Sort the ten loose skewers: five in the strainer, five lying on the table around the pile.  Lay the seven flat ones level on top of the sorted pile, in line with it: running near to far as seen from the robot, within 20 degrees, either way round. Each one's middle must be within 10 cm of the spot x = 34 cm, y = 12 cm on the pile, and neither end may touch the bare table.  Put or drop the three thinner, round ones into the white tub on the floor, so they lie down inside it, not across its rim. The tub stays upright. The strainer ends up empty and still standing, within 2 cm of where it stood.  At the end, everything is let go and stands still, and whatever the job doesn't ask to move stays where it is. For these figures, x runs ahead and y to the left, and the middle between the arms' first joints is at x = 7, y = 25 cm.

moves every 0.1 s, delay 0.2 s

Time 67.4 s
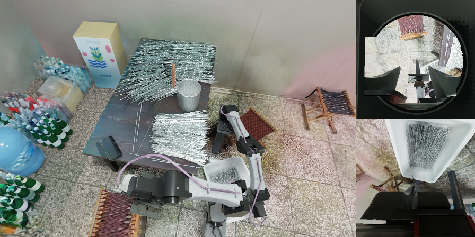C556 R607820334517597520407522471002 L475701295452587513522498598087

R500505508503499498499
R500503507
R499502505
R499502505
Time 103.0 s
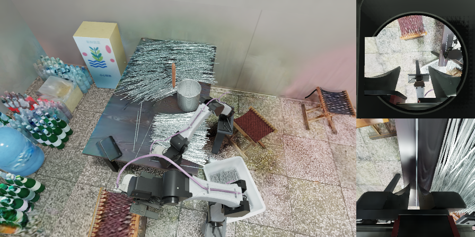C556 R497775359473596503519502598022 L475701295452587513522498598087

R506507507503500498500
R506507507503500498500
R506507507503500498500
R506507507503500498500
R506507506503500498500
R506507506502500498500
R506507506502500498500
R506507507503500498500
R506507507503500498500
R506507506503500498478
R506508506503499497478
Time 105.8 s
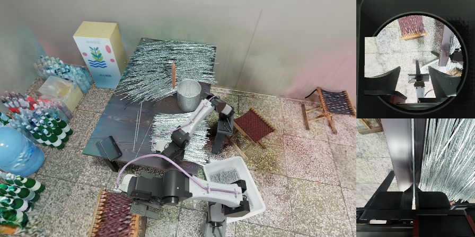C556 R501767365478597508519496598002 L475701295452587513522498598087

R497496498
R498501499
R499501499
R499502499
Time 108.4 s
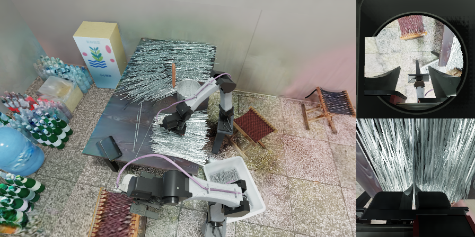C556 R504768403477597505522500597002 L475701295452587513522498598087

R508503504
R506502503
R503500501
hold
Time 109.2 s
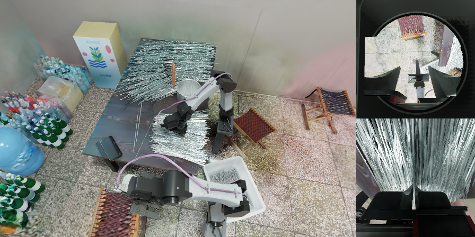C556 R506768404478597505522500598003 L475701295452587513522498598087

R500500500500500500514
R500500500500500500513
R500499500500500500510
hold
R492487499499494500500
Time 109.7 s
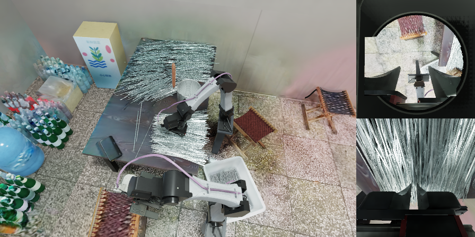C556 R506768404478597505522500598015 L475701295452587513522498598087

R483476497499488499500
R460475493497473500500
R439483489495461501500
R435498491496452500506
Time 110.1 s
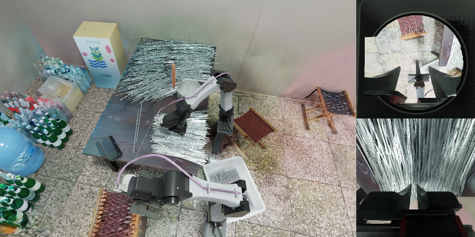C556 R504764404479598503515500599015 L475701295452587513522498598087

R439505493497447499506
R438503491494444503506
R436500490492443506500
R439502491490444509500
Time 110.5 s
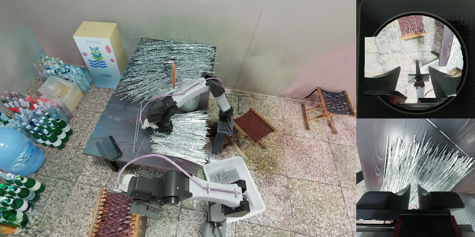C556 R483760403478597489474505596021 L475701295452587513522498598087

R442506491489444511500
R450506490488446513500
R455505488487449515500
R466512486488460513500
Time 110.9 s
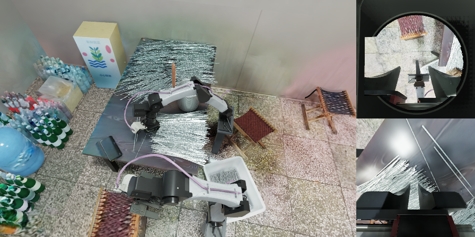C556 R462758403480593470429508570023 L475701295452587513522498598087

R473521485490470510500
R487522487493481504500
R495519490496489501500
R499513493497494499500
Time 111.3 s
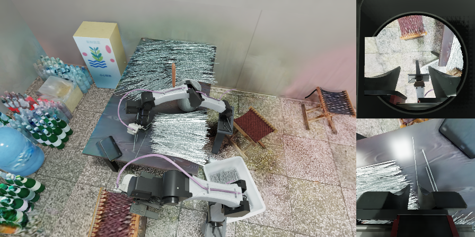C556 R451760401482587454408501539023 L475701295452587513522498598087

R499510494497497499500
R499510494498498499500
R499510495498499498500
R500510496
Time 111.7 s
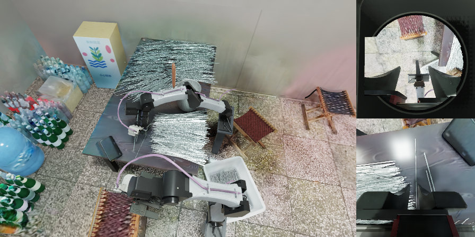C556 R450761400484586452406500533023 L475701295452587513522498598087

R500509497
R500504498
hold
hold
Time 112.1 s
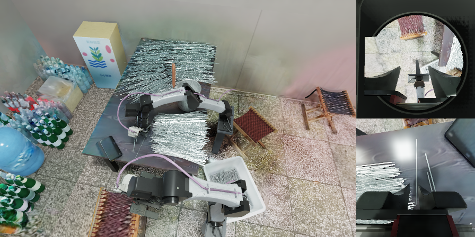C556 R450764400486586451405503532023 L475701295452587513522498598087

hold
hold
hold
R499511499
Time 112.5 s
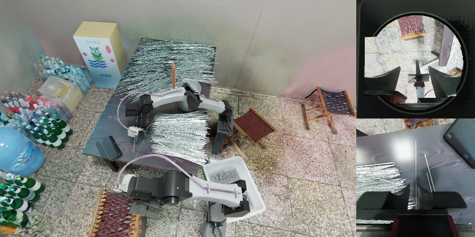C556 R450764399485585450405502532023 L475701295452587513522498598087

R497522498500499500500
R497528497
R502533498501499497500
R504530499501499496500
R505525499501499497500
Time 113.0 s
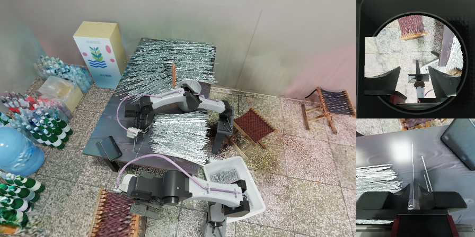C556 R447767399483585450405500532023 L475701295452587513522498598087

R505520499
R506518500
R506513500
R506510500
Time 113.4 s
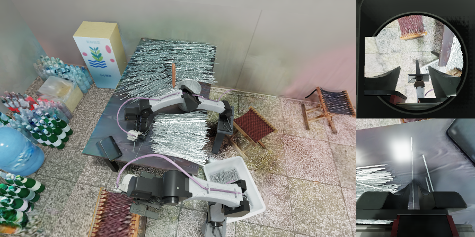C556 R447773399484585450405501532023 L475701295452587513522498598087

R505508499
R505508499
R505507499
R505507499
R505507500
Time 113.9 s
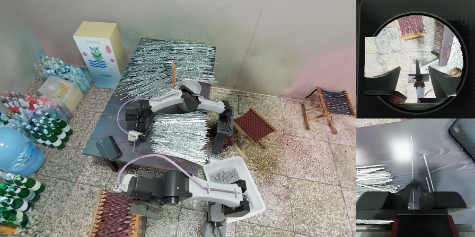C556 R447774399484585450405501532023 L475701295452587513522498598087

R505507501
R505507502
R505507502
R505507502
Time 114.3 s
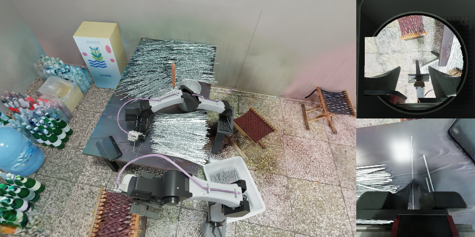C556 R447774398484585450405501531023 L475701295452587513522498598087

R505507501
R505507501
R505507502501500497477
R505507502501500497477
R505507502501500497492
R505507502501501497500
R505499502501501497500
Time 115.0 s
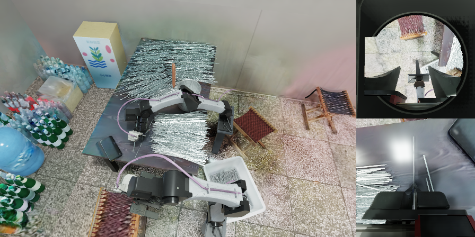C556 R447774398484585449405500531001 L475701295452587513522498598087

R506490502501501497500
R508478502
R507466502
R506458501500501503500
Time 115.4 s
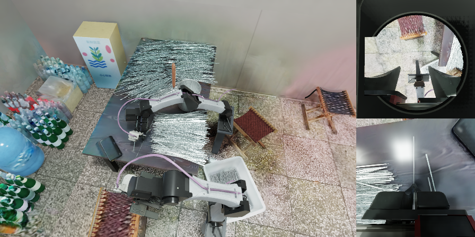C556 R449774399487585449405504531001 L475701295452587513522498598087

R505451501500501506499
R500452500500501508500
R496455500500502508500
R494463499499502508500
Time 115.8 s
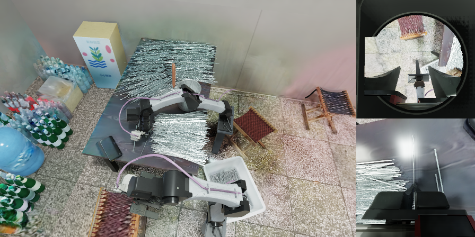C556 R454772400492587450405509530001 L475701295452587513522498598087

R494468499499502507500
R493468499499501507500
R491466498499501508500
R491468498499501508500
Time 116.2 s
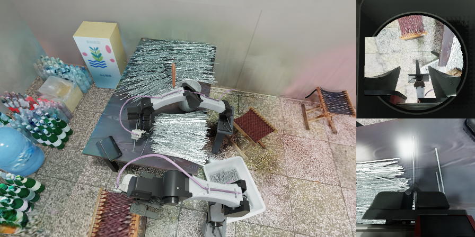C556 R455770400492587451405509531001 L475701295452587513522498598087

R492474498499501507500
R494483498499501504500
R496494499
R499502500
